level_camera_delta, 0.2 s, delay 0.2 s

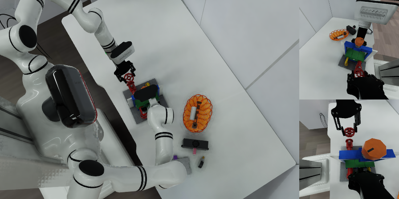R -10 1292 329, -15 93 34, 92 0 40, 4. L -103 1234 447, 34 86 -38, -74 0 -67, 43. Camera 1347, -1 96 27, 100 1 0

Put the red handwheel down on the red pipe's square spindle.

R507479481500501500523 L503502491500501499457
